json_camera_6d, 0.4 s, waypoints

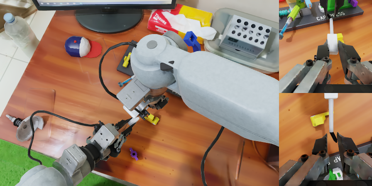R 30 34 771, -1 32 95, -70 -68 22, 14. L -22 83 754, 62 -42 66, 70 68 -22, 15. Camera 842, 0 -31 -95
{"right": {"position": [0.030, 0.034, 0.771], "rotation": [-0.714, 0.663, -0.225, -0.700, -0.679, 0.221], "gripper": 0.014}, "left": {"position": [-0.022, 0.083, 0.754], "rotation": [0.357, -0.596, -0.719, 0.697, 0.683, -0.220], "gripper": 0.015}}

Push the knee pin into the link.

{"right": {"position": [0.031, 0.034, 0.771], "rotation": [-0.720, 0.658, -0.221, -0.694, -0.684, 0.224], "gripper": 0.002}, "left": {"position": [-0.022, 0.083, 0.754], "rotation": [0.358, -0.597, -0.718, 0.696, 0.683, -0.221], "gripper": 0.000}}
